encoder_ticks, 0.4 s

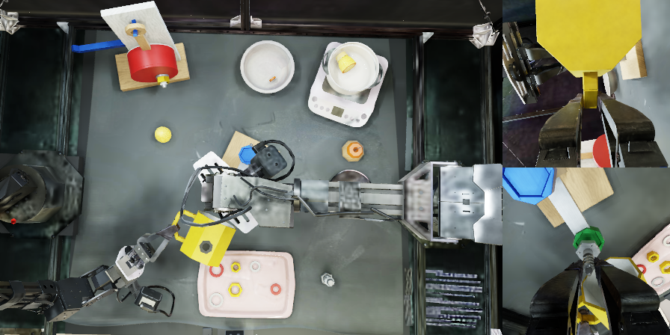R joints -2 26 -20 0 82 141, 7 23 146, 0 1 -100, -79 -62 -1, 11. L joints -51 22 51 93 86 -68, -66 134 122, 57 -82 -5, 6 9 -99, 13. Camera 3 -17 860, 9 -1 -100, 3 -100 1
2029,2348,1820,2047,2981,3654,11,1465,2299,2628,3103,3031,1278,13

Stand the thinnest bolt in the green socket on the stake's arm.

2030,2352,1822,2047,2983,3655,0,1465,2299,2628,3103,3031,1278,0
